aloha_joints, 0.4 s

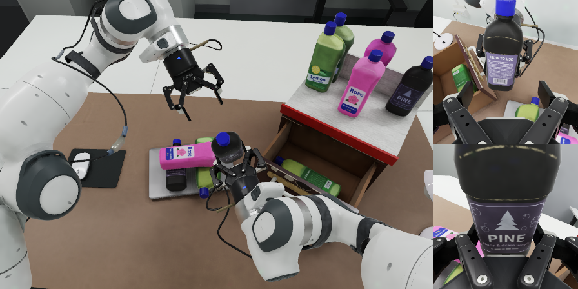R joints 13 -13 34 -141 -140 137 141, 471 5 272, 93 37 -4, 36 -88 29, 72. L joints -3 36 -29 -51 -32 64 121, 512 67 365, -59 -51 -63, -47 85 -24, 88. Camera -4 -7 924, 60 6 -80, 8 -100 -1
[-0.053, 0.628, -0.506, -0.890, -0.565, 1.126, 2.120, 1.00, 0.231, -0.225, 0.587, -2.465, -2.444, 2.386, 2.453, 0.82]

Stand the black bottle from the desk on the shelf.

[-0.001, 0.481, -0.463, -1.142, -0.561, 1.285, 2.089, 1.00, 0.222, -0.321, 0.557, -2.531, -2.306, 2.334, 2.418, 0.60]
